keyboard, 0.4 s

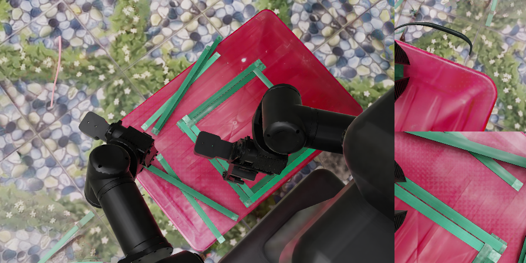R 85 1179 199, -20 98 6, 26 -1 97, 34. L -135 1210 214, 0 100 0, 50 0 86, 14. Camera 1230, 0 97 23, 100 0 0

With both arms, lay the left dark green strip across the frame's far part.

R> a12 f5 s29 k2 q2 l4 x2 L> a9 s13 q8 x7
